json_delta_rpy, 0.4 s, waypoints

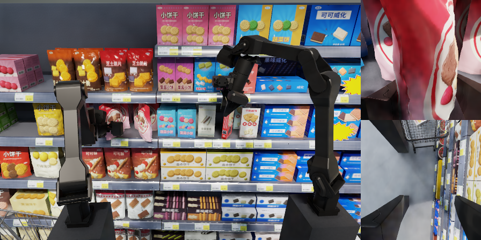R 255 -102 221, -2 34 -94, 100 -2 -3, 50. L 515 369 65, 94 -28 -19, -28 -96 2, 39. Camera -554 105 538, 92 -5 -39, -6 -100 0

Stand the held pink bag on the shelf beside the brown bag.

{"right": {"position": {"x": 0.0, "y": -0.1, "z": 0.0}, "grip": 0.57}, "left": {"position": {"x": 2.9, "y": -0.7, "z": -0.1}, "rotation": {"roll": 0.1, "pitch": -0.3, "yaw": 0.0}, "grip": 0.32}}
